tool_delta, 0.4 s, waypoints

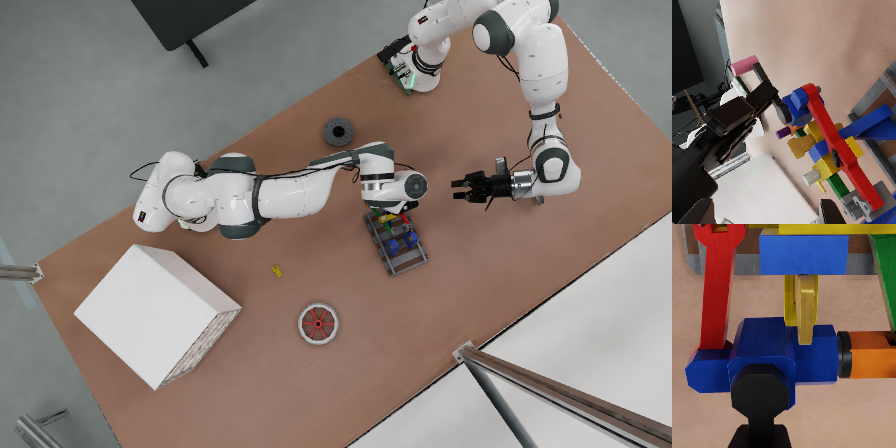R 165 1320 390, -11 95 29, -93 1 -38, 12. L 387 1230 342, -93 37 1, 34 84 -43, 56. Camera 1466, -1 98 18, 100 1 0

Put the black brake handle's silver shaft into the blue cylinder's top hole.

R501500500500500500528 L500500500500500500501
